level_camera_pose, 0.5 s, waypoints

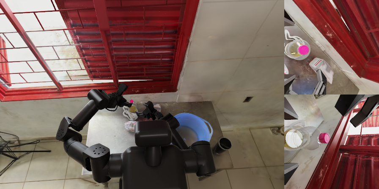R -31 1165 661, -69 38 62, 66 -2 75, 85. L -123 1081 675, 43 77 47, 74 0 -67, 92. Camera 1392, -1 83 56, 100 1 0
R492791415431538562566498575085 L469770419543577547574500433092

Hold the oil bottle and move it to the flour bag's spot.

R491792414431534563568501574085 L469770419543577548574500433092
